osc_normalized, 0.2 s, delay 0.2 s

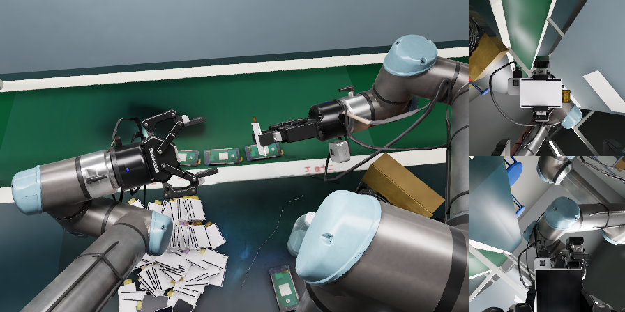R 459 -115 410, -21 98 0, -63 -13 77, 44. L 424 -19 456, 21 -98 0, 75 16 64, 88. Camera 63 -22 1000, 52 -5 -85, -10 -99 0

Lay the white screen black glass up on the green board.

[0.000, 0.000, 0.000, 0.000, 0.000, 0.000, 0.33, -0.002, -0.004, -0.002, 0.000, 0.000, 0.000, -0.99]
